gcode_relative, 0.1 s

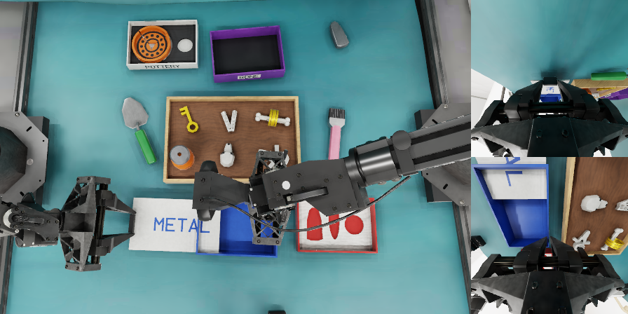R -86 -58 44, -1 1 -100, 100 -7 -1, 6. L -122 202 45, -3 -50 -87, 100 -6 0, 34. Camera -128 -3 673, 20 0 -98, -2 -100 0

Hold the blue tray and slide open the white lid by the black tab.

T1 G91 G1 X-0.8 Y-0.3 Z0.1 A0.0 B0.0 C0.0 S17.9
T2 G91 G1 X0.0 Y0.0 Z0.0 A0.0 B0.0 C0.0 S47.5
